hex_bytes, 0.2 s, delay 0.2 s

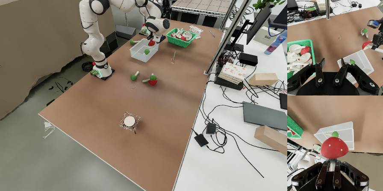R 47 593 1186, -33 63 70, -77 25 -59, 19. L 246 511 1427, 14 89 -42, -81 -14 -57, 65. Camera 874, -2 80 59, 100 2 0

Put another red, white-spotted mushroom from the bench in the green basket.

7837338A9822739907FFF80496B7E281A88887C437
